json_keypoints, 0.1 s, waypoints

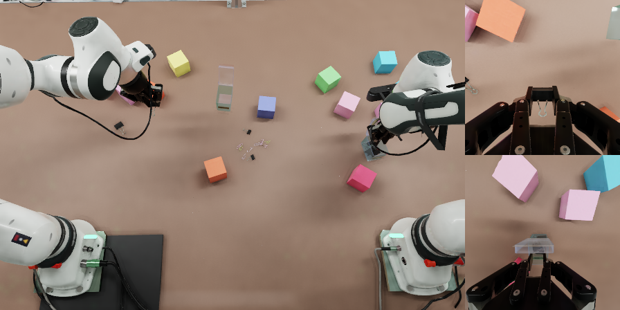R 308 -456 82, -18 -3 -98, 18 -98 0, 28. L 421 281 147, 1 -19 -98, -8 -98 19, 29. Camera -95 17 1036, 35 1 -94, 0 -100 -1
{"right": {"points": [329.4, -452.0, 200.4, 303.6, -432.2, 82.4, 312.4, -479.6, 82.4]}, "left": {"points": [419.1, 304.8, 264.8, 418.5, 257.5, 151.8, 422.6, 305.5, 142.4]}}

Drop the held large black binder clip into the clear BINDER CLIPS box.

{"right": {"points": [327.1, -440.0, 241.6, 301.8, -420.5, 123.5, 310.6, -467.7, 123.6]}, "left": {"points": [408.1, 278.8, 291.4, 412.0, 240.2, 177.4, 406.0, 259.7, 172.5]}}
